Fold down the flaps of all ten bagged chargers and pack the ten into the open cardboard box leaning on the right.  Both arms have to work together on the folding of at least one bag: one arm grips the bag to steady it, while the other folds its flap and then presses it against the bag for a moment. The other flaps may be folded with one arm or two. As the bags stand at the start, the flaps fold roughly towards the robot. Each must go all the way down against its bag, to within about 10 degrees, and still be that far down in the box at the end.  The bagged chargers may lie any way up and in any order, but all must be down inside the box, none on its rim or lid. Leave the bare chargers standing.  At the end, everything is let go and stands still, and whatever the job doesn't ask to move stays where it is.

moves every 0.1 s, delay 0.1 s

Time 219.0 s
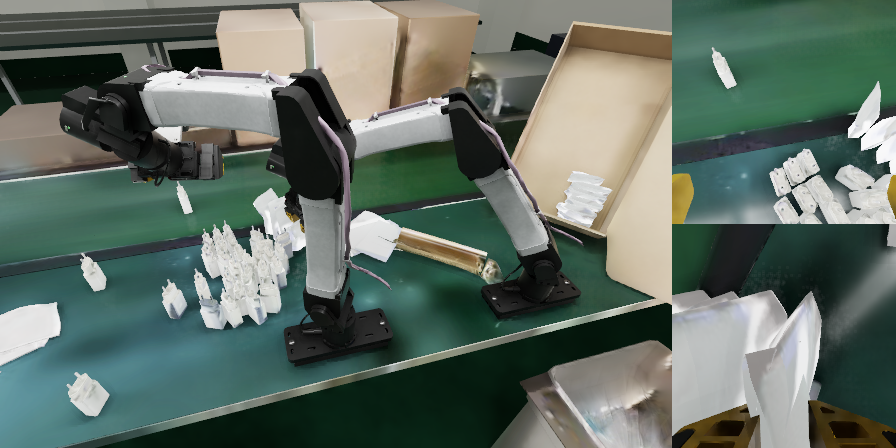C541 R480637407475594525572535441018 L427590396495566575600499508094

hold
hold
hold
R500501500500500500482
R500500500500500500482
R500500500500500500487
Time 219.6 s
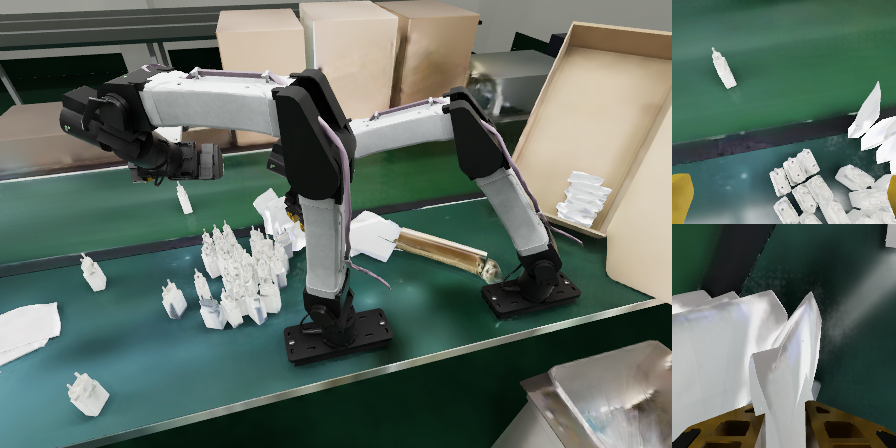C541 R480637407475593525572535441014 L427590396495566575600499508094

R500501500500500500487
R500501500500500500487
R508487501
R515473502
R528458507501502501490
R536448514502504503490
R540457520502506503490
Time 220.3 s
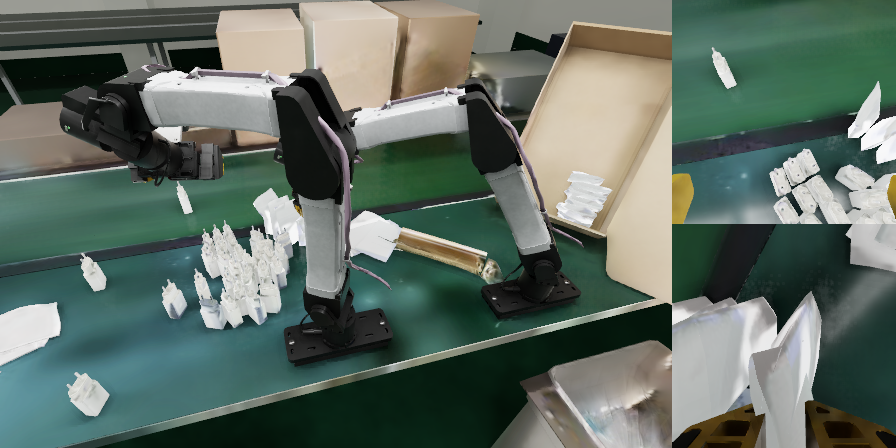C541 R487629407476594525572534440014 L427590396495566575600499508094

R538471522503507502490
R536485521502507500490
R526495515501504498490
R527496516502505499490
R531495517502506499490
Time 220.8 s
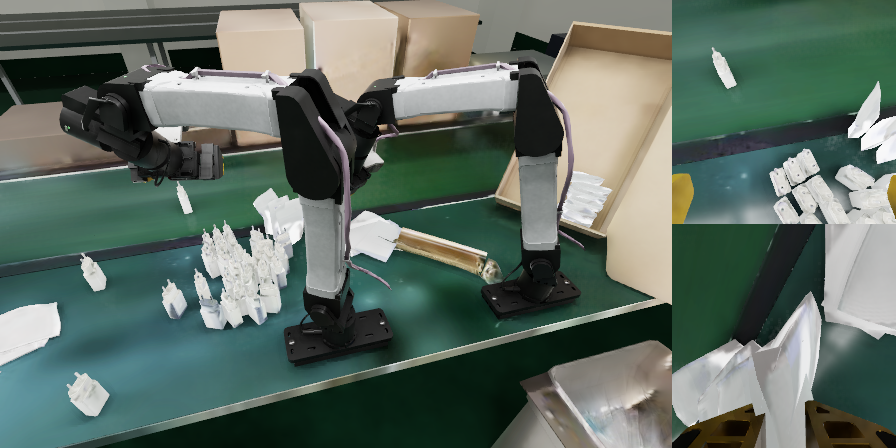C541 R501617414477593529565537434014 L427590396495566575600499508094

R536493521503507500490
R526493518503506501490
R527495517503506500490
R530498516503506500490
R537499519503508500490
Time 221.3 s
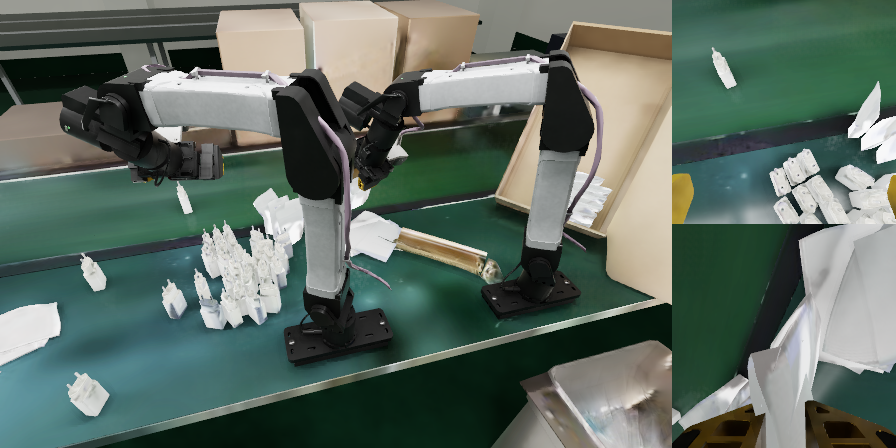C541 R515615420480592533558539429014 L427590396495566575600499508094

R528497516503506500490
R528497514503506500490
R531499513503507499490
R539500514503508499490
R529498512503507500490
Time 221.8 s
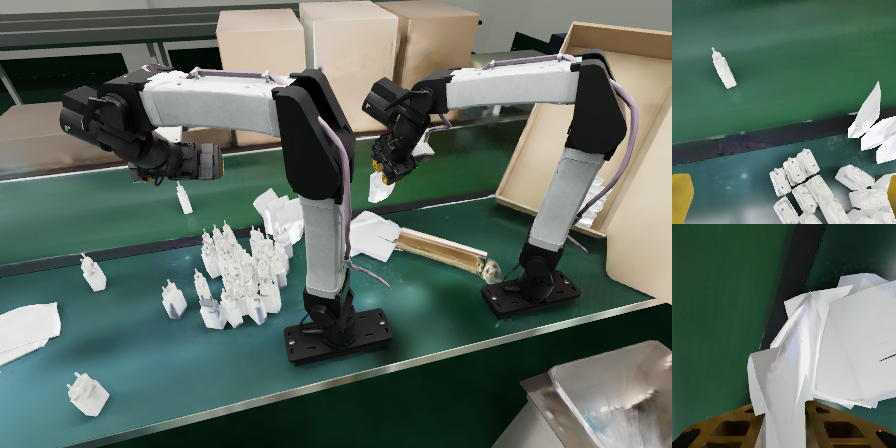C541 R530614425484591538549541423014 L427590396495566575600499508094

R530498511503507500490
R533499510503508499490
R540499510503510499490
R530498509503507499490
R530498507503508499490
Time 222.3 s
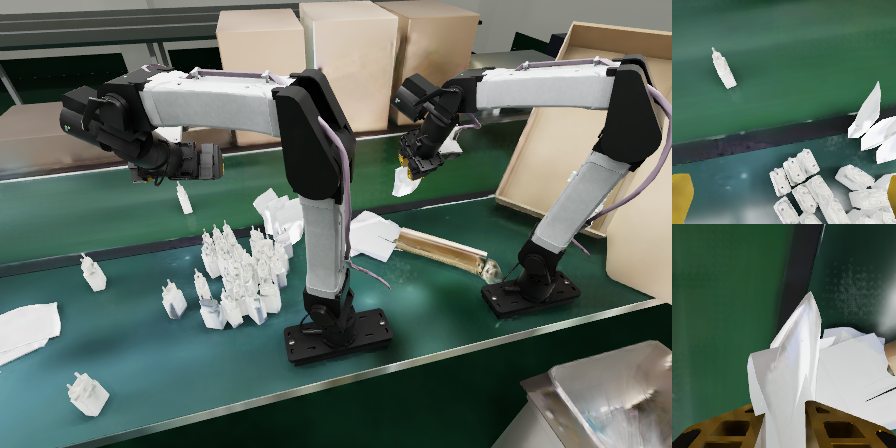C541 R545613428488589543539544419014 L427590396495566575600499508094

R534500506503509499490
R541500507503511499490
R532499506502509499490
R532499505502510499490
R535500503502511498490
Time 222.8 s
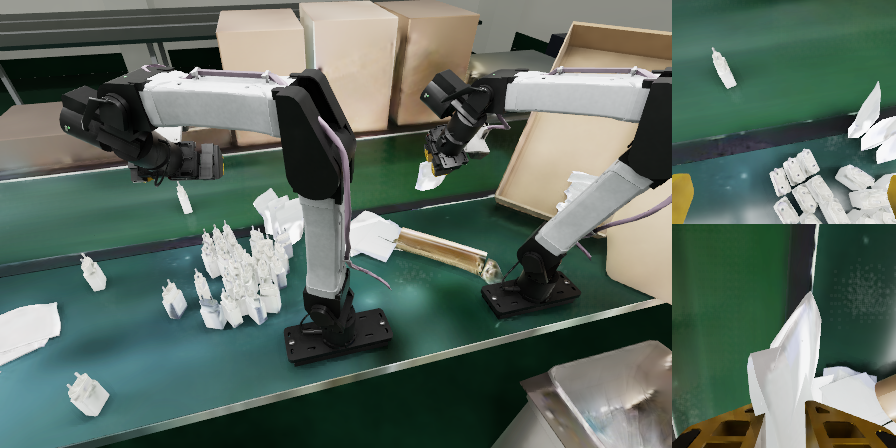C541 R559611430493587549528549417014 L427590396495566575600499508094

R542500503502513498490
R532499503502511498490
R530500502502511498490
R530501501501511498490
R536500501502513499490
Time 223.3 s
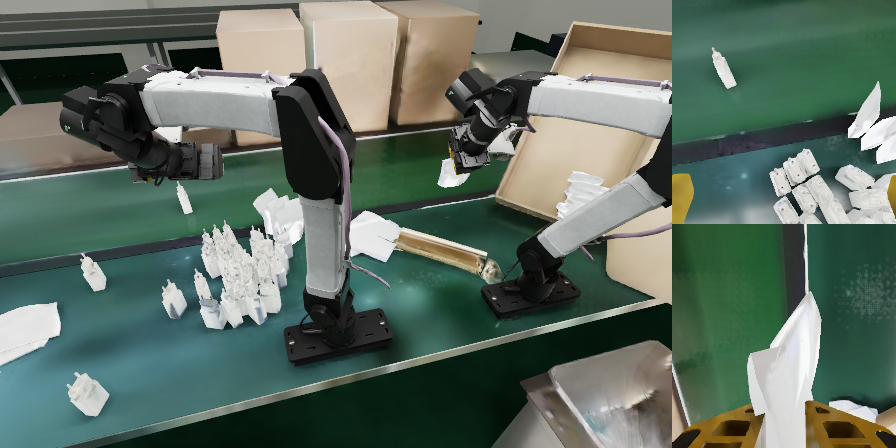C541 R573610430500585552515552416014 L427590396495566575600499508094

R536499502502513499490
R536499501502513499490
R535500500501513498490
R535500499501514498490
R535500500501514498490
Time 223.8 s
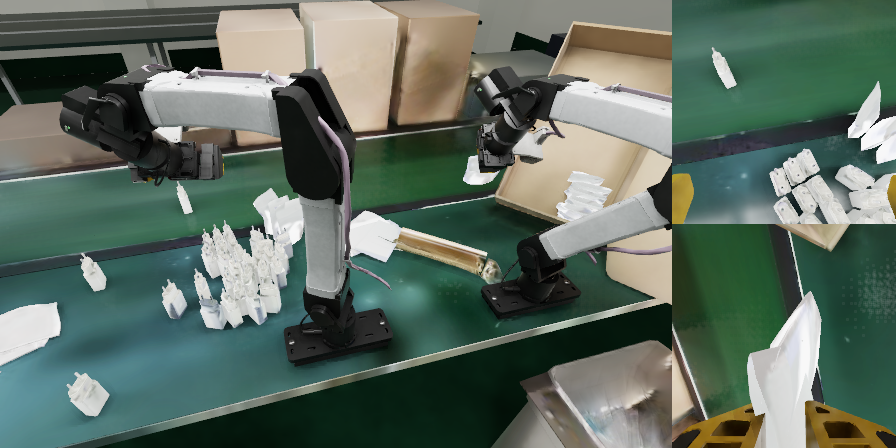C541 R588608430510583556498556417014 L427590396495566575600499508094

R538500500502515499490
R542500499502516499490
R537501499502515499490
R536503501502514499490
R538506502502514499490
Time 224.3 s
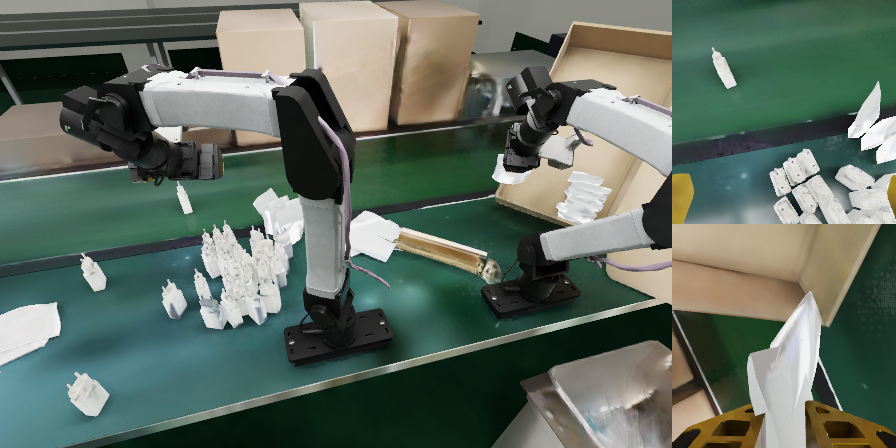C541 R604607428523580556478560423014 L427590396495566575600499508094

R529506502500509498490
R526509502499507499490
R527513504500507500490
R528519504500508500490
R524522505499506501490
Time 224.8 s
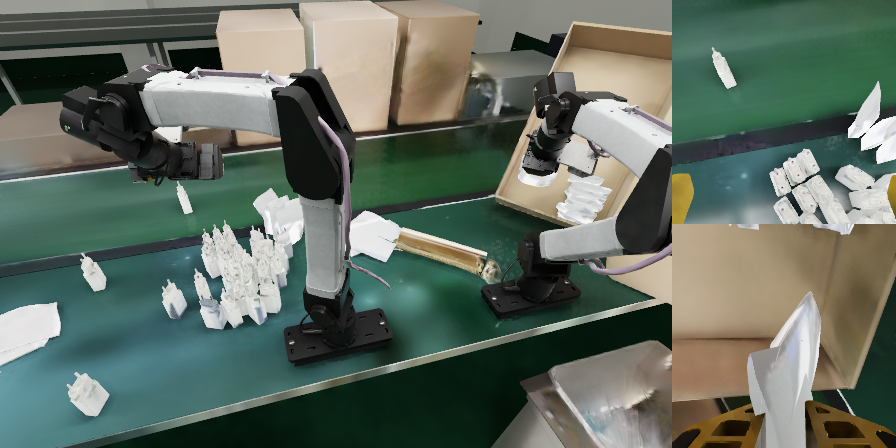C541 R619609429536576554463565433014 L427590396495566575600499508094

R518524506498503501490
R515525507498501501490
R511527507496500502490
R508527506496499502490
R506526507496498502490
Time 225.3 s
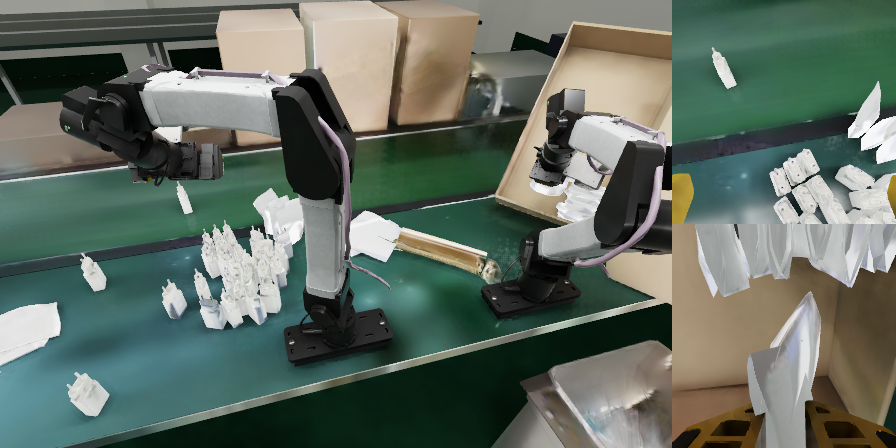C541 R628617430541575552457567439014 L427590396495566575600499508094

R504525507497498502490
R503524507496498502490
R503524506496498502490
R501518505497497501490
R500518504497497501490
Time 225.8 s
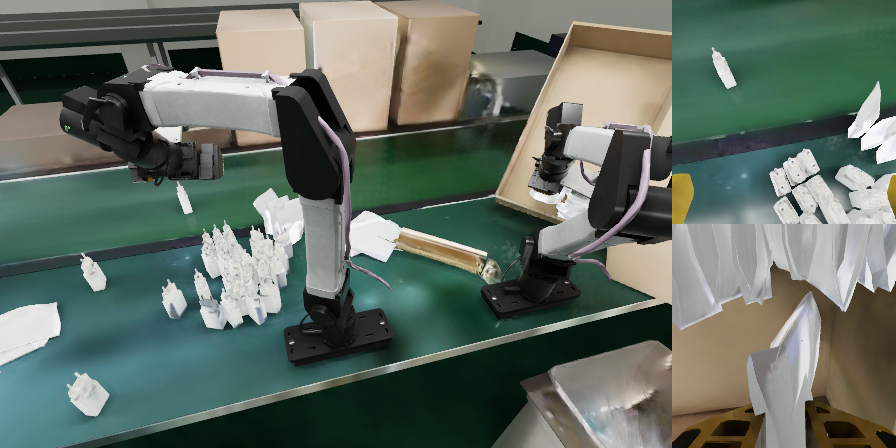C541 R630624432542575552455566440014 L427590396495566575600499508094

R500516505497497501490
R501517505496497502490
R500514504496497502490
R499514504497497502490
R499514504497497501490
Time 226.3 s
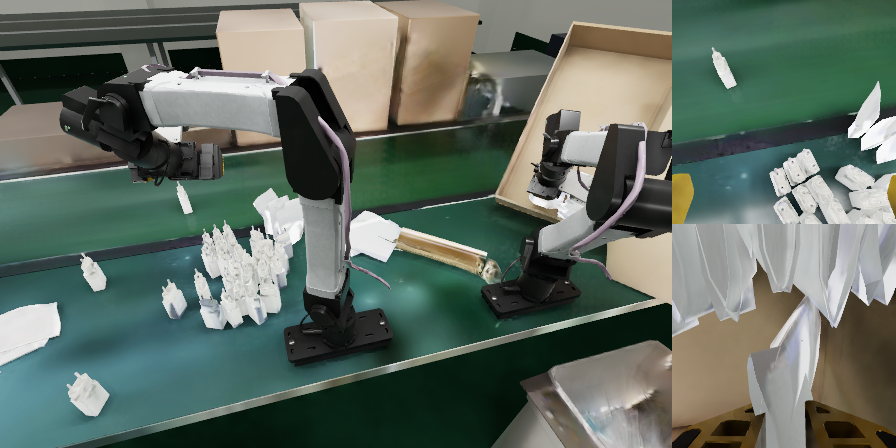C541 R631628432542575551455566440014 L427590396495566575600499508094

R499516504497497501490
R499516504497497502490
R499513503497498502490
R499510503497498502490
R498508503497497501490
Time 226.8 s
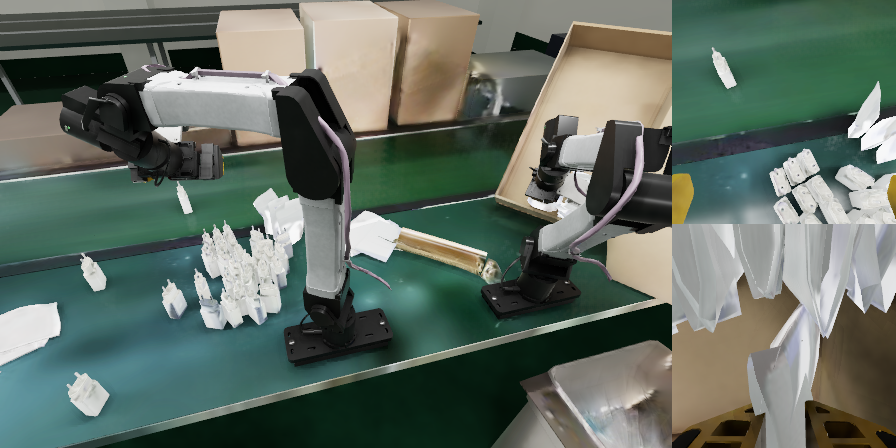C541 R632631433542575551455566440014 L427590396495566575600499508094

R498507503497497501490
R498508503497497501490
R498507503497497501490
R498505502498498501490
R499502502
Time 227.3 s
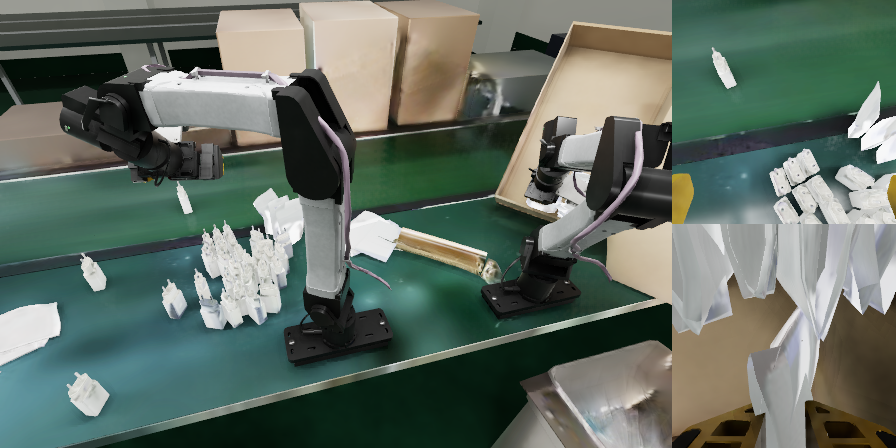C541 R632632433541576551456565438014 L427590396495566575600499508094

hold
hold
hold
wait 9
R500498500500500500514
R500498500500500500509
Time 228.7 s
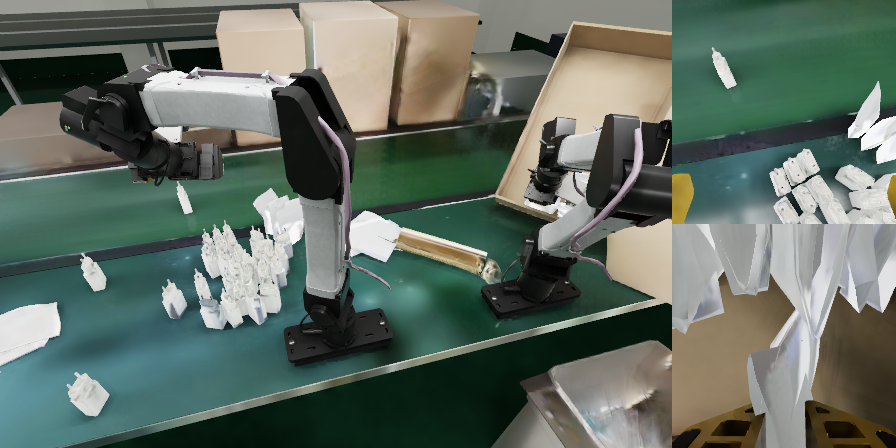C541 R631633433540577550456564437015 L427590396495566575600499508094

R493485495500500500506
R486472489
R473457490503496499500
R463450496505491498500
R459460500504489499500
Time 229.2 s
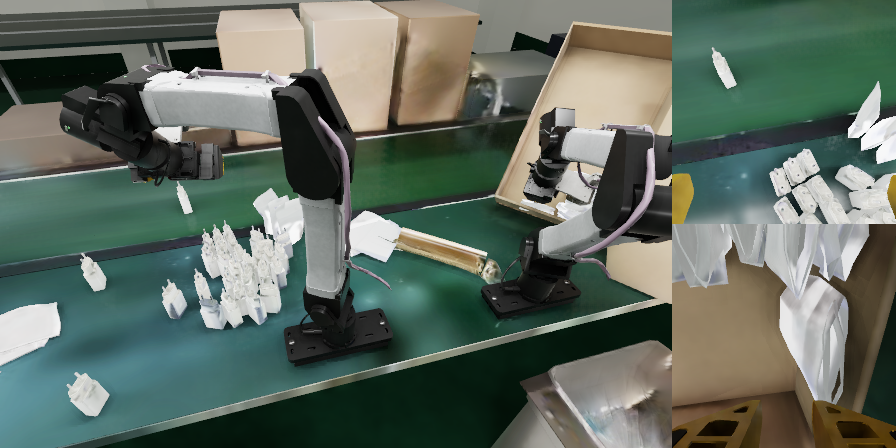C541 R625626429536579549459561432023 L427590396495566575600499508094

R461470502503488499500
R463478502502489499500
R466482502501489499500
R468485503501490499500
R470488504500490499500
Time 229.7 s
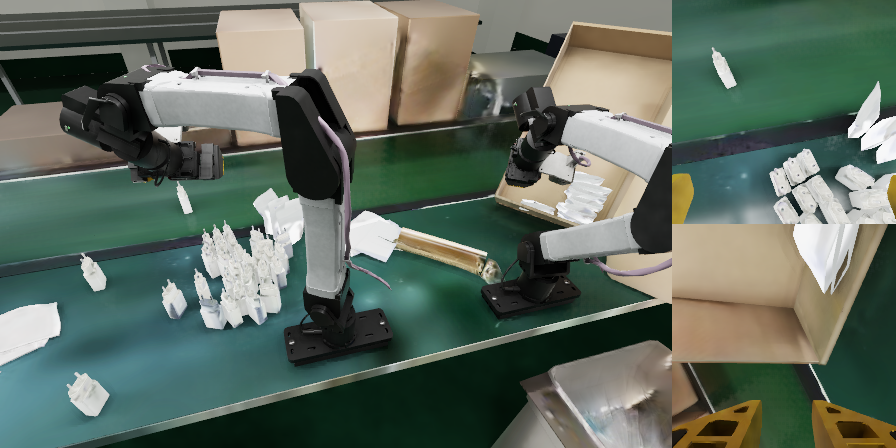C541 R607615430525579557475562426023 L427590396495566575600499508094

R469491503499489499500
R469492503499489499500
R468493504500489499500
R468493504500489499500
R468493504499489499500
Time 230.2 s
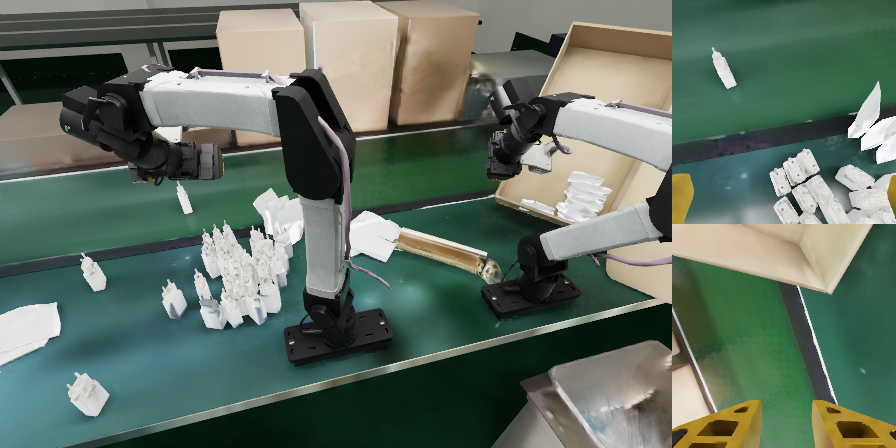C541 R593613432513579559489561421023 L427590396495566575600499508094

R465492504499488499500
R461493504499487499500
R458495503499486499500
R470496502499490499500
R469495502500490500500
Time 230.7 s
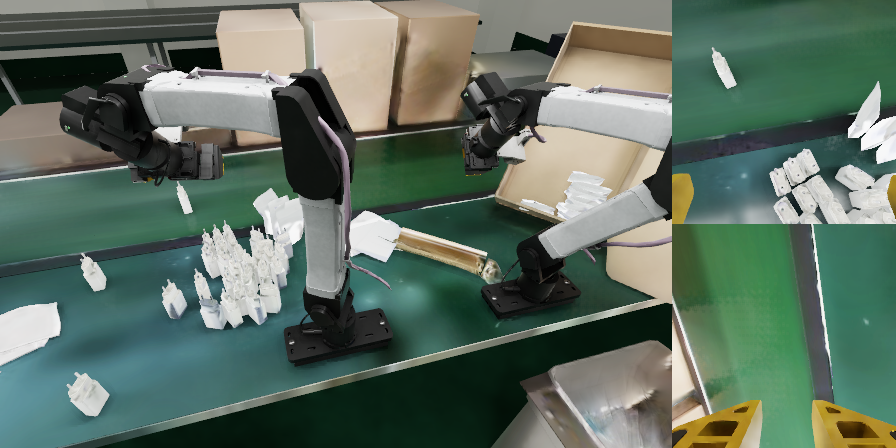C541 R578611434503581559505559419023 L427590396495566575600499508094

R463493503500489500500
R455493503500486500500
R466496502499490500500
R466496500499490500500
R461495499499489500500
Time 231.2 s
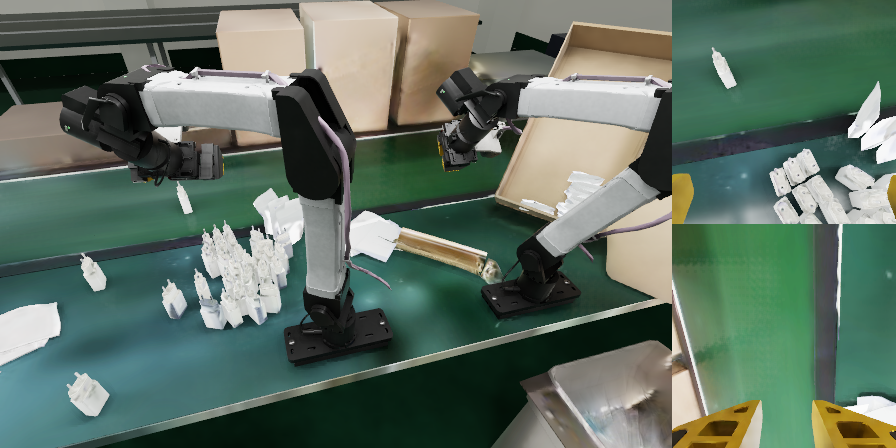C541 R565609436495581558516558420023 L427590396495566575600499508094

R454495499499486500500
R466497499499490500500
R465497498499490500500
R461497497499489500500
R453497496499487500500
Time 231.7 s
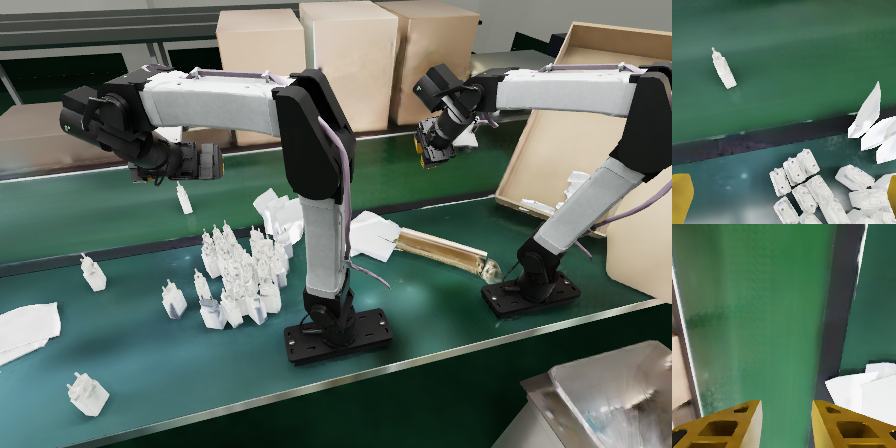C541 R550608437488582556526557422023 L427590396495566575600499508094

R465498496499490500500
R465498495499491500500
R461497494499490500500
R454498493499489500500
R466501493498491499500
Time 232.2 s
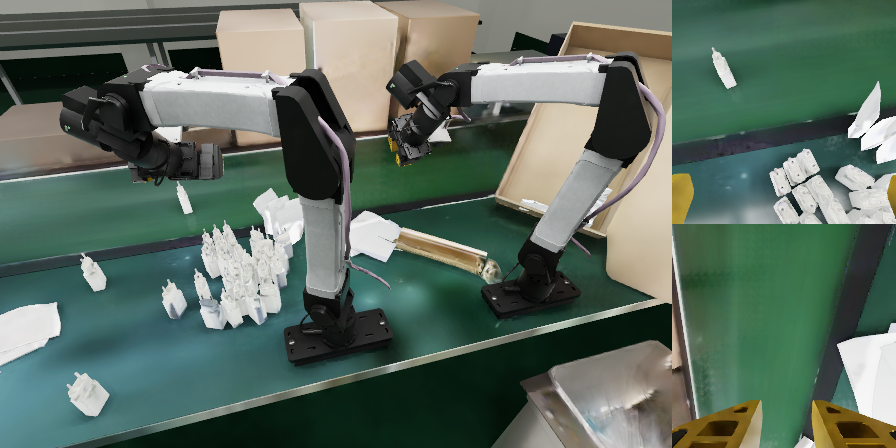C541 R535607437481582554535557426023 L427590396495566575600499508094

R466501491498492499500
R462500490499491499500
R455501488499489499500
R468503489498492499500
R468504488498492498500
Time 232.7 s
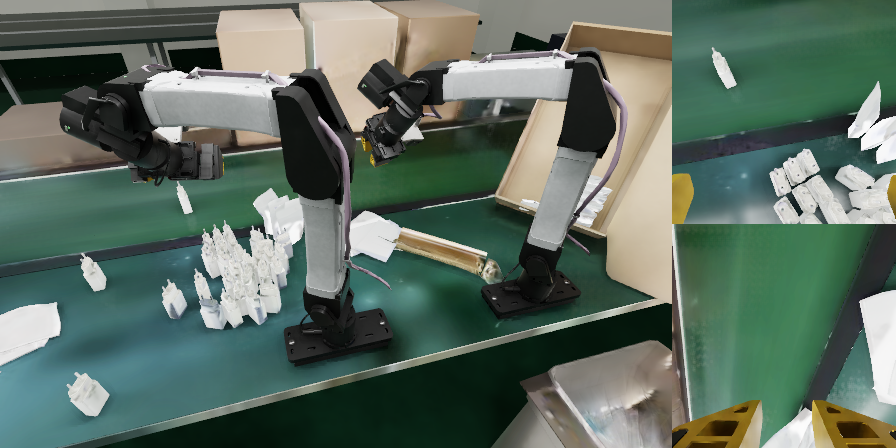C541 R520606435475582551543556429023 L427590396495566575600499508094

R464503486498492498500
R461503485499491499500
R461506483498491499500
R461505482498491498500
R469504485498493498500
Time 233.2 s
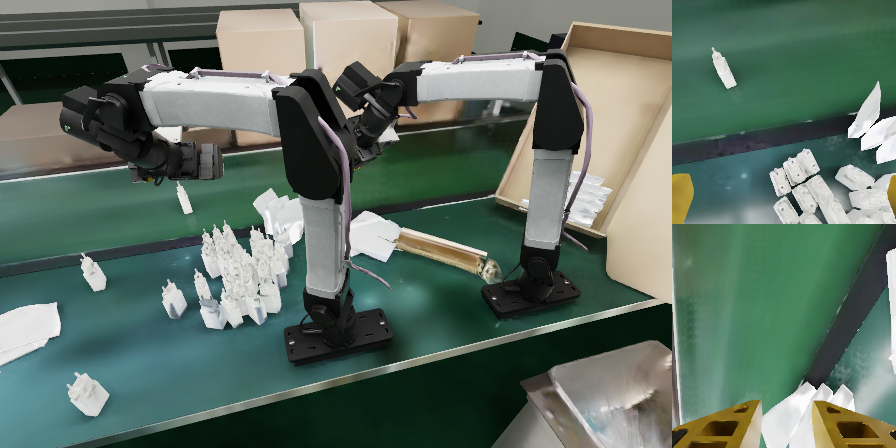C541 R506607432471583547549556433023 L427590396495566575600499508094

R470506483498493499500
R468506483499493499500
R465507480499492499500
R465508479498492498500
R470508481498493497500
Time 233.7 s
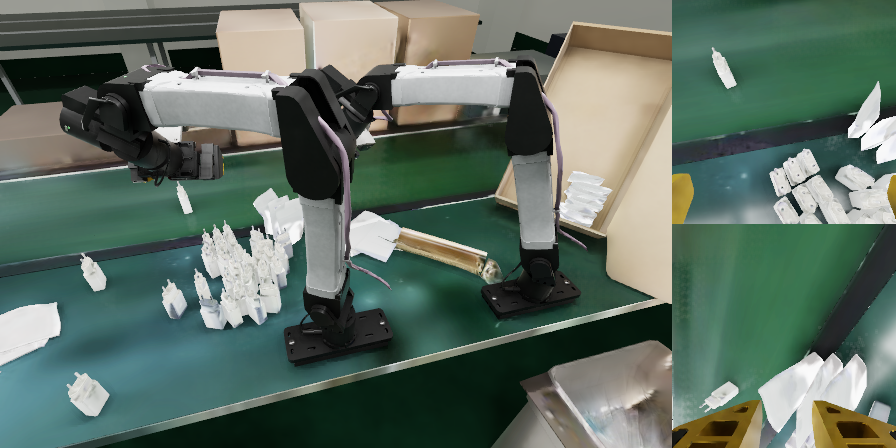C541 R492608428467583544554555437023 L427590396495566575600499508094

R471507482499494498500
R474507482499494499500
R476507482499494498500
R479507484498495498500
R479508485499495498500
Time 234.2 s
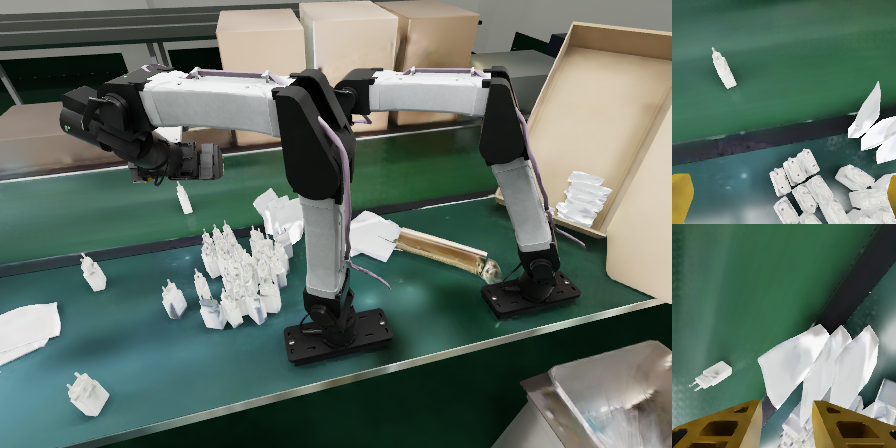C541 R482608423464584542558555440023 L427590396495566575600499508094

R480508485499495498500
R481509484499495498500
R482508484499495498500
R485508485499496498500
R487507486499496498500
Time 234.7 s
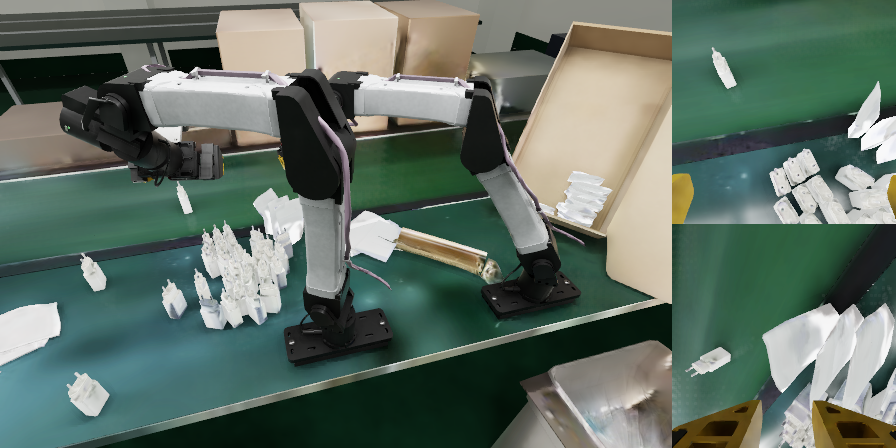C541 R474609420463584540560555442023 L427590396495566575600499508094

R491507489499497498500
R491507489499497498500
R491508489499497498500
R490509488498497498500
R490509487498497497500
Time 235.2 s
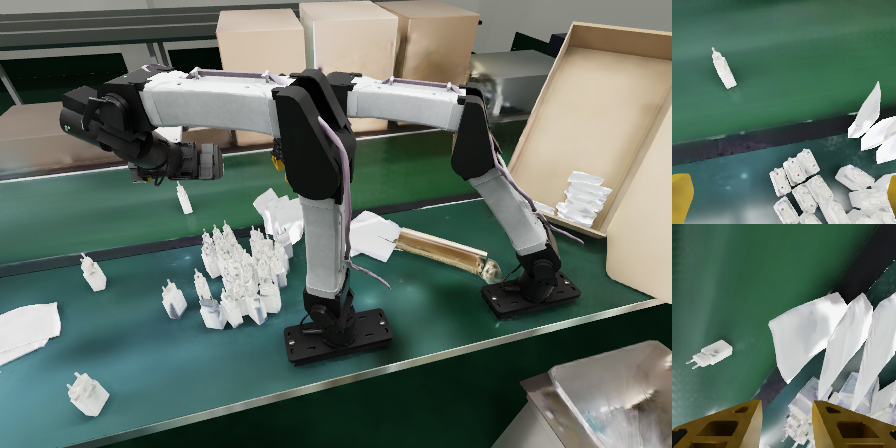C541 R471609419462583540561555443023 L427590396495566575600499508094

R492509488499497497500
R494508489499497498500
R496508490499498498500
R497507491499498498500
R497507491499498498500
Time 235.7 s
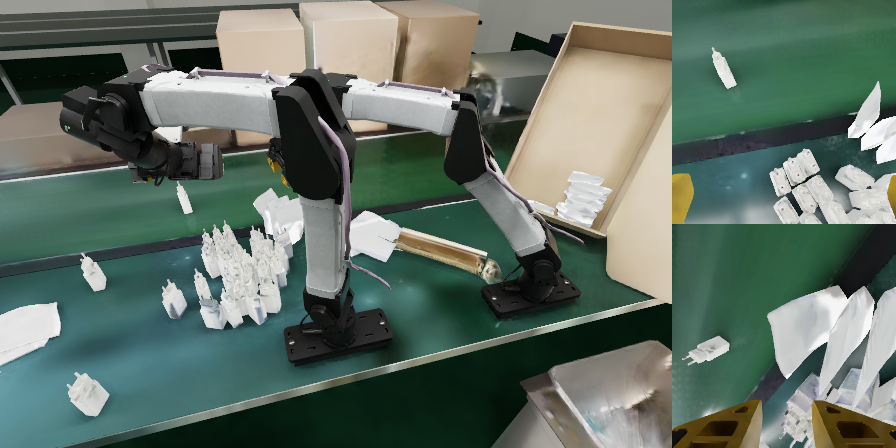C541 R469609419462584539562555443023 L427590396495566575600499508094

R498508491499498498500
R498507492
R499505495
R500504498
R500503500
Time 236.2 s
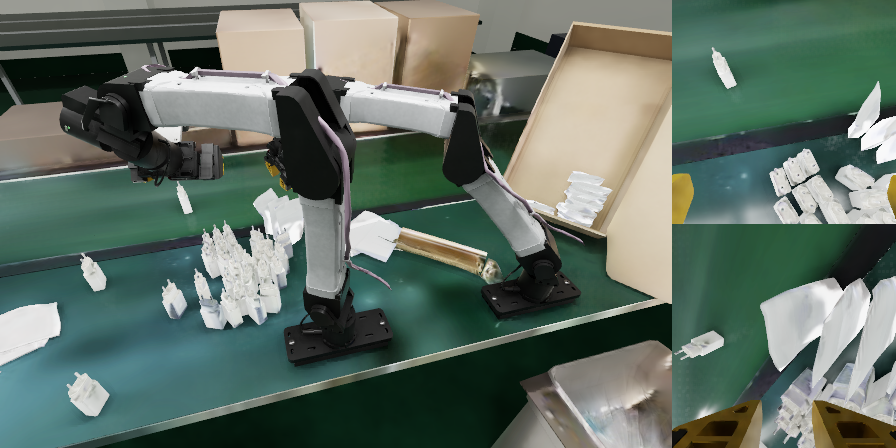C541 R469611416462585538564553444023 L427590396495566575600499508094

hold
hold
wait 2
R506512497498499498500
R512526495496498495500
R515529494495498494500
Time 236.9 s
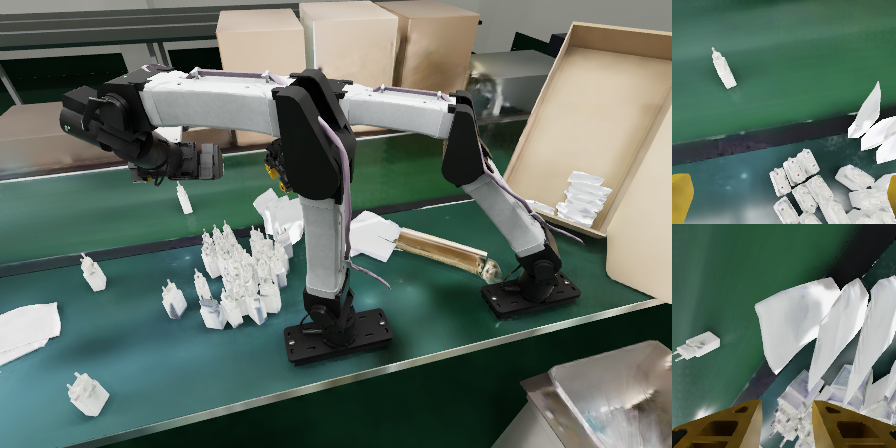C541 R469615416464586537565551444023 L427590396495566575600499508094

R513518495495498495500
R507507498495499497500
R506509500495500497500
R504515501496500497500
R502518502496500497500
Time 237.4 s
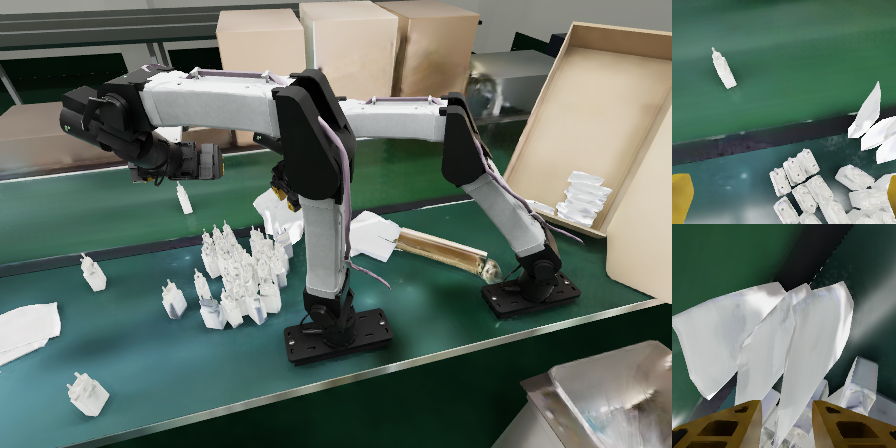C541 R472625413471591529570541442023 L427590396495566575600499508094

R503521502495501495500
R503517503496501496500
R502512504
R502504506
R502501506
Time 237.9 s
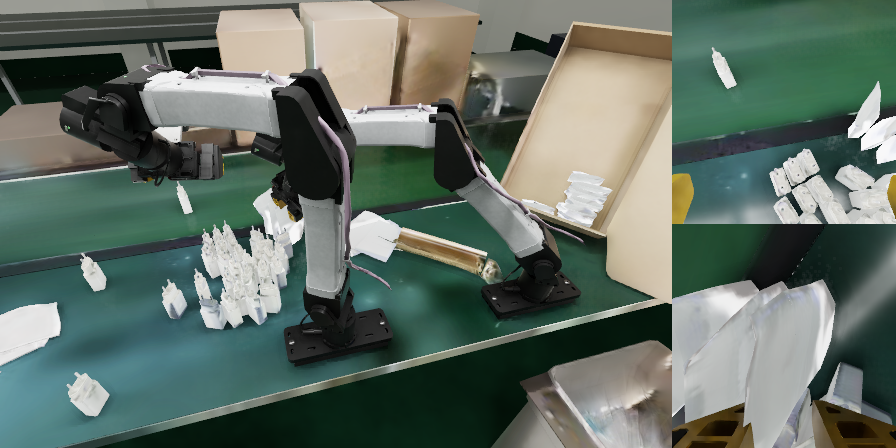C541 R472631411475594525573535441023 L427590396495566575600499508094

R503502506
R503502507
R503501507500502500489
R503500507500502501489
R503500506500502500483
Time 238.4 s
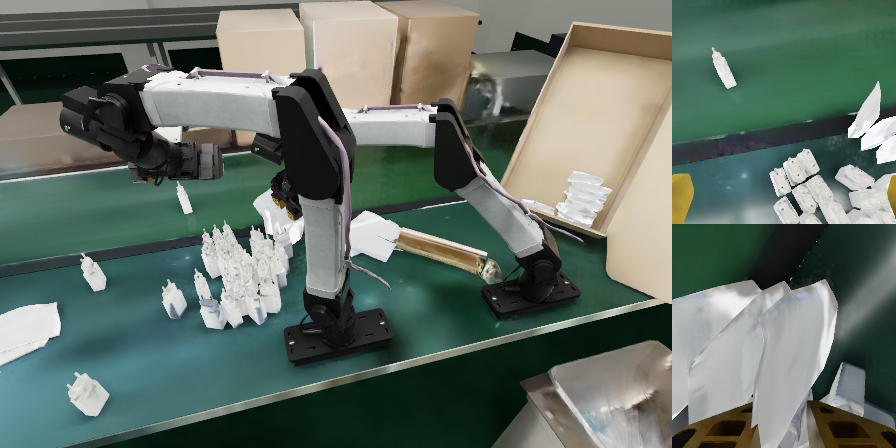C541 R472631412474593525572536441015 L427590396495566575600499508094

R504501503500501499487
R504500501
R504501501
R504501501
R503501501
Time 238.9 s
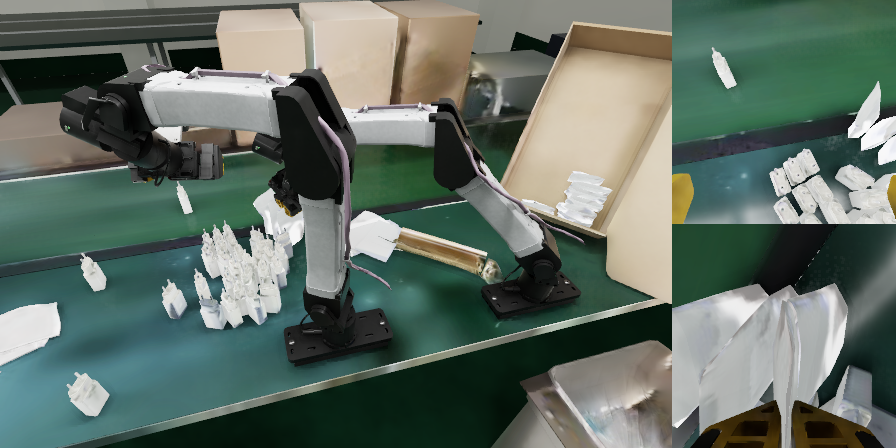C541 R472631413474593525572536441001 L427590396495566575600499508094

R503501501
R502500501
R511488503
R520476504
R519476505
R522468512502501502500 L508499505500501499500
R523461514502500505500 L517499510501502499500
R528454514503499505500 L524499514501502499500
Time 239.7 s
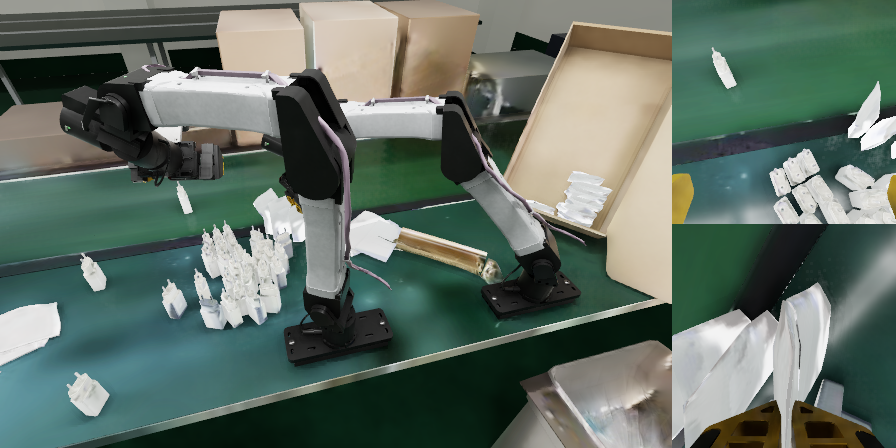C541 R480629415480595523572531438001 L428590396495566575600499507094

R520457510503498506500 L522498511
R521462510502499505500 L525498511503503498493
R526469511501500504500 L529501513505505496493
R532470514501501503500 L535502517506508495500
R525470512502500504500 L529499515506507496500
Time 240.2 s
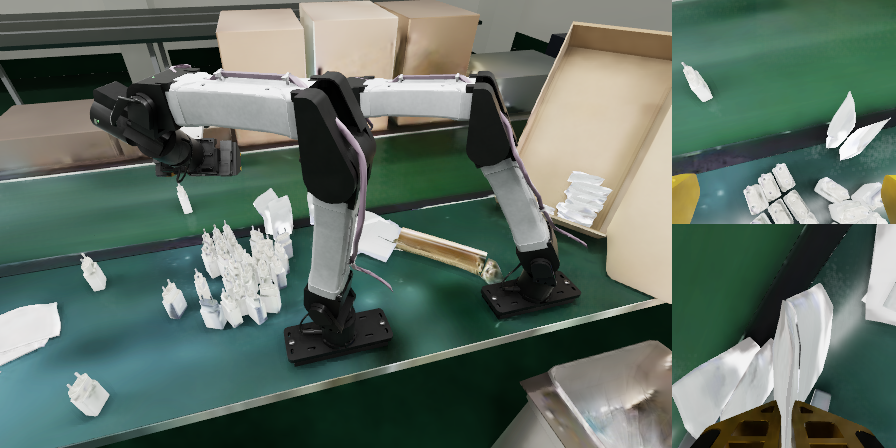C541 R491620421479595525570532436001 L437590401500564577600498502088

R524468512502500505500 L532498515508509496500
R527471512502500504500 L537500517510511495500
R530473513501501503500 L541502518510512495500
R530473514502501504500 L544502518511513494492
R528474513502500504500 L545502517511513494492
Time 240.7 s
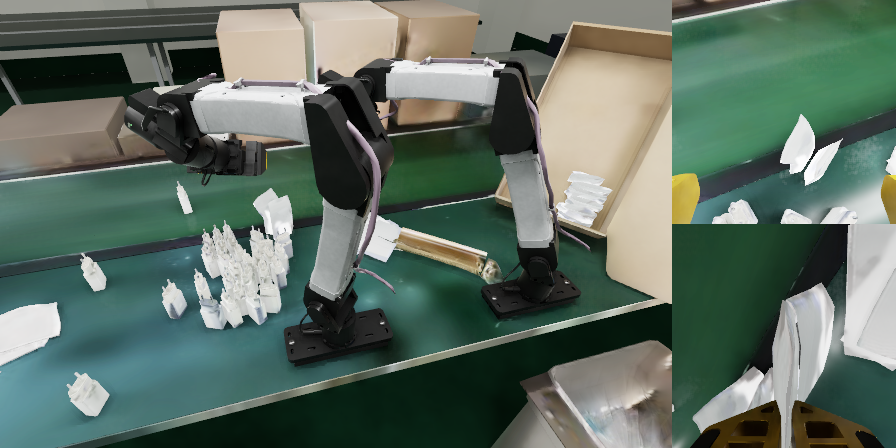C541 R504613428480595526566532433001 L450592408513557581599495488086

R526476511502499504500 L543502516511513493500
R524478511502499504500 L544503515511513493495
R524480510502499503500 L545505515511513492495
R522481509502499503500 L545505513510513492500
R522480509502499503500 L545506512509513491500
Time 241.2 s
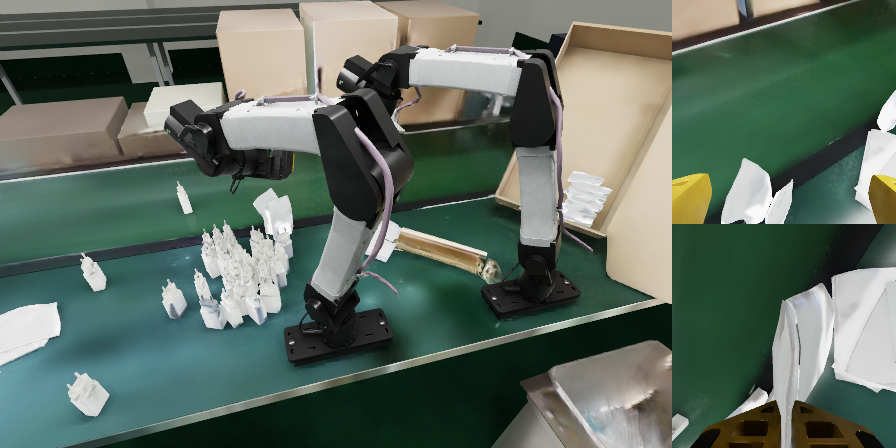C541 R515609435481594527563533430001 L465595415530544585595494469076

R523480509502499503500 L545507512509513490500
R517482506502499503500 L536506508506510491500
R517483506502499504500 L536507506505510490494
R518484507502499503500 L536507507506511491494
R521483508502499503500 L540509507505512490495
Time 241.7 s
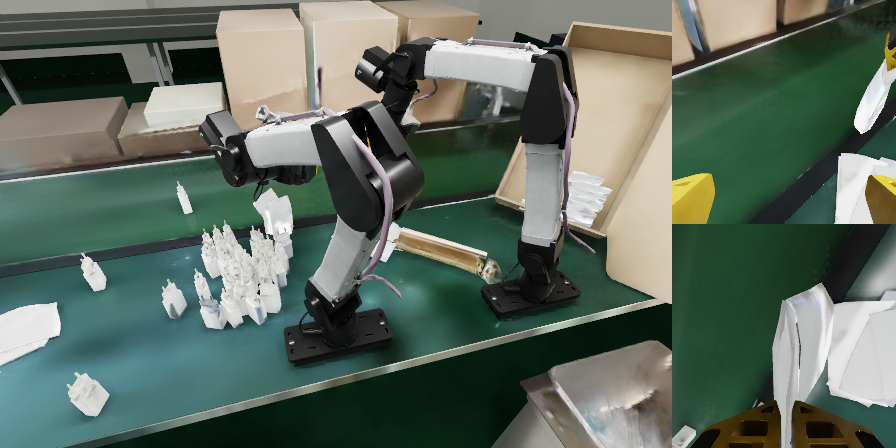C541 R524607440482595527561532428001 L479598421545531584589496454072

R520482509502499503500 L539511506504511490500
R518483506502498503500 L536511504503510490500
R516484506503498504500 L535511503501510489500
R515485505503498503500 L532512503500509490500
R514485505503497503500 L531514504499509490500
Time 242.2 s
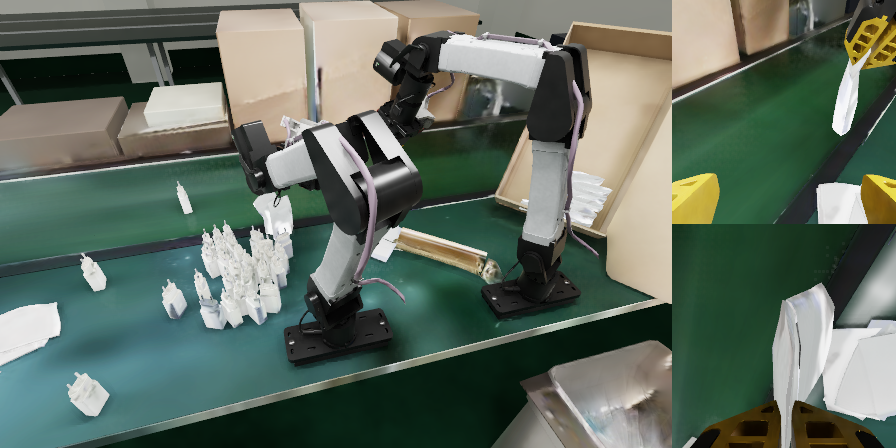C541 R533605445482595527559532426001 L492600426559518579580501440068

R513485505503497503500 L529518504498509489500
R513485504502497503500 L528520504497509489500
R513485504502497503500 L528521504496509489500
R513485505503497503500 L527521504495509490500
R507485502503496504500 L527521504495508491500
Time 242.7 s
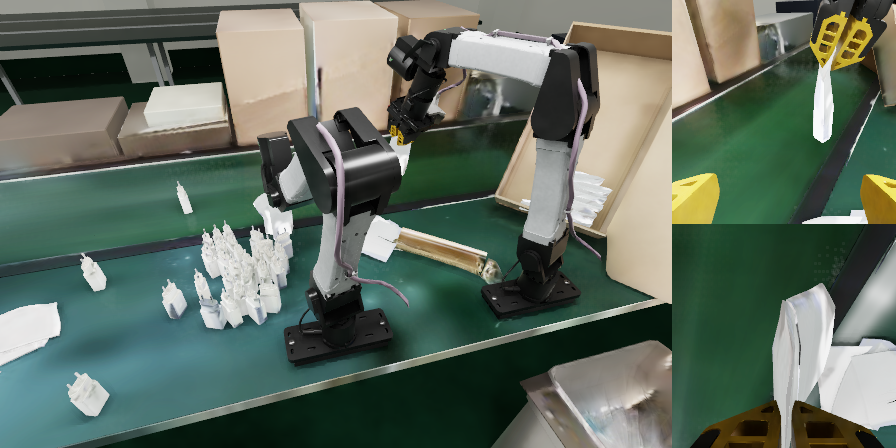C541 R540604448483595527558532425001 L503604429570508571571505430068

R503485499503496504500 L526521505495507492500
R499487496503496503500 L524521505494505493500
R498488496503497503500 L522521506493503493500
R498488496503498503500 L518519507494500495500
R498488496503498503500 L516518509494498496500
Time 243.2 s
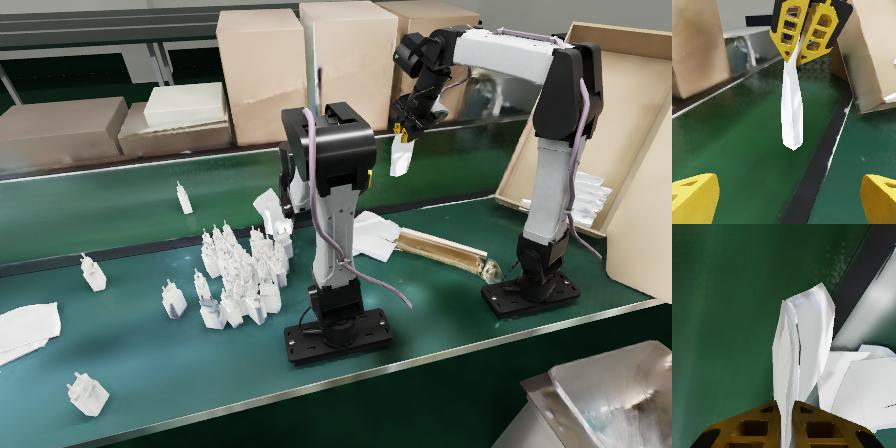C541 R542603449481595527559532426001 L514609432578502562562504422068

R498489497503498503500 L514517509494497497500
R498494499 L512516510495497497500
R498498500 L510515510496496498500
R498501500 L508514509495496498500
L507511509496496499500
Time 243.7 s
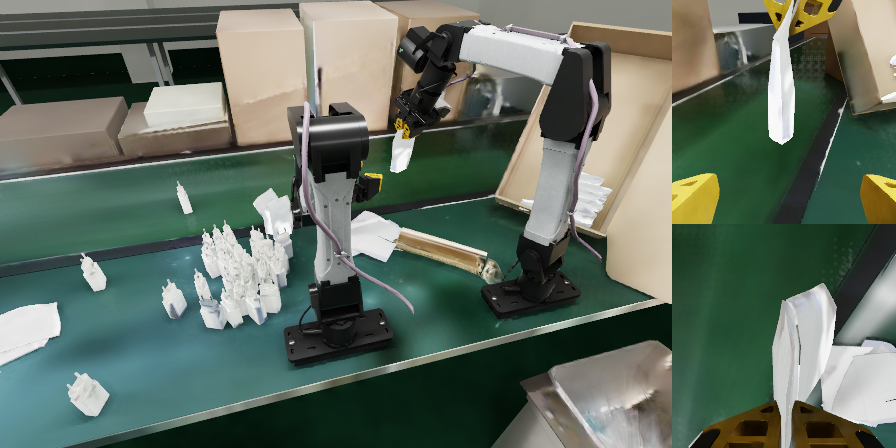C541 R542600448479593529559536428001 L520613434579502561561501421068

L504508507497496499500
L503507507498496499500
L503507508498497499500
L504509508498497499500
L505508509498497499500
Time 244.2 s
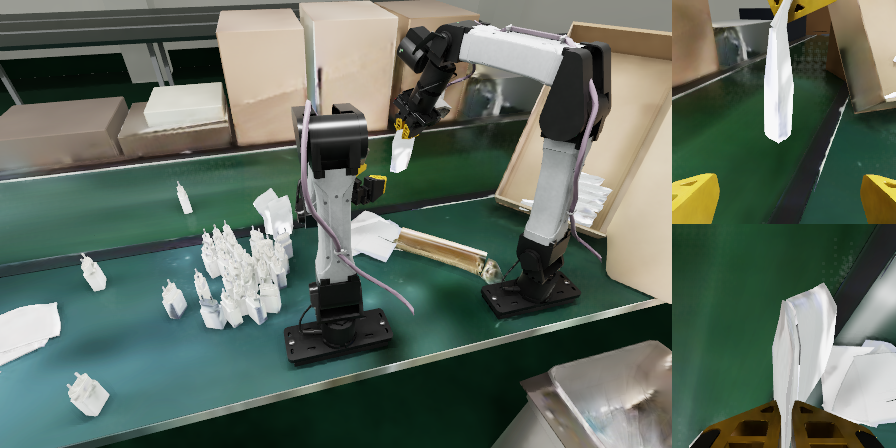C541 R541600449478593529559536428001 L523616435579503562562499421068

L503505508499497499500
L501503508499497499500
L499502507499497500500
L499501506499497500500
L499501506
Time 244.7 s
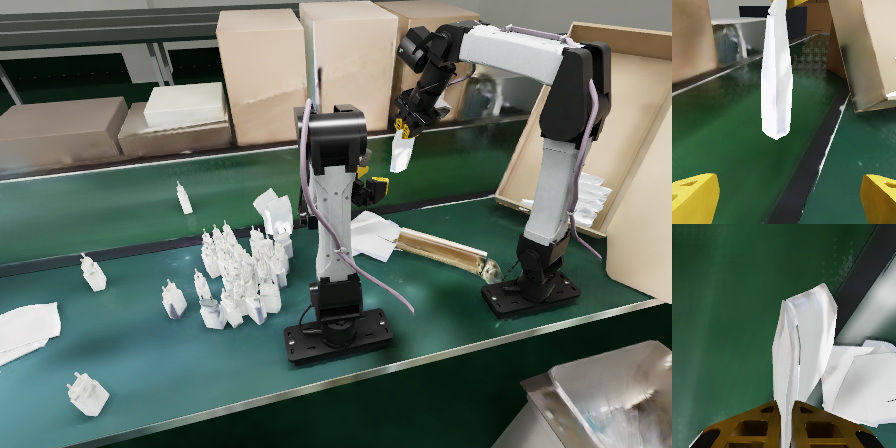C541 R541600449478593529559536428001 L524617436578503562562498422068

L499500506
L499500505
L499500504
L499500503
hold
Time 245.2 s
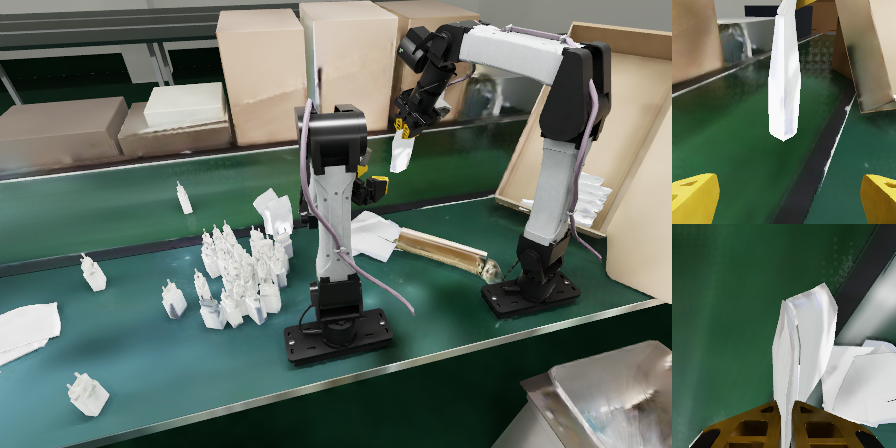C541 R541600449478593529559536428001 L524617437577503564564498423068

hold
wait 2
L510500508
L519499517
L526500522
L523500523
